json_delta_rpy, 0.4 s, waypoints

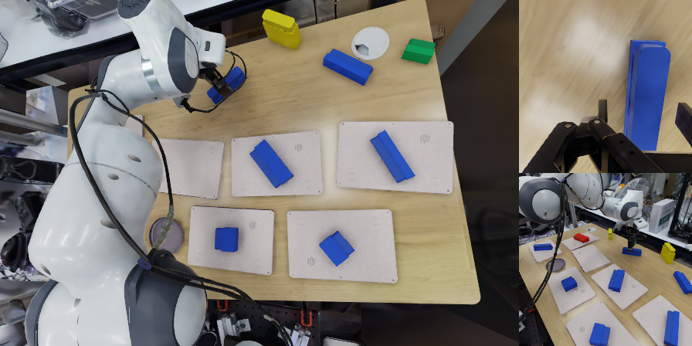R 778 125 51, 5 1 -100, 78 63 4, 66. Camera 459 -199 700, 9 28 -95, 7 -96 -28

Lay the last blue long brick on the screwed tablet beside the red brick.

{"arm": {"position": {"x": 7.1, "y": 2.2, "z": -29.8}, "rotation": {"roll": 0.2, "pitch": -1.2, "yaw": 0.2}, "grip": 0.77}}
